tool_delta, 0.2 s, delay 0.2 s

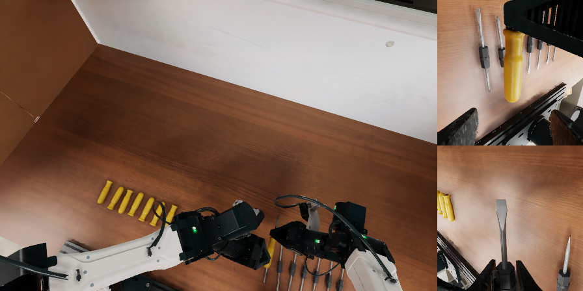R 154 683 46, -67 70 24, 66 71 -25, 14. L 93 650 -5, 65 72 -25, 67 -70 -25, 55. Camera 771, 0 91 41, 100 0 0

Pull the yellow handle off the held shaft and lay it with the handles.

R500500500500500500486 L505499529500499502501
